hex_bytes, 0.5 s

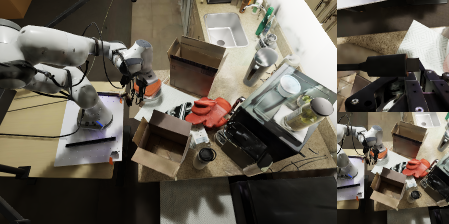R -155 876 537, -15 96 -23, 4 23 97, 10. Camera 1128, 0 89 45, 100 0 0

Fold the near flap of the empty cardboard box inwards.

7C950086264287BA26F13
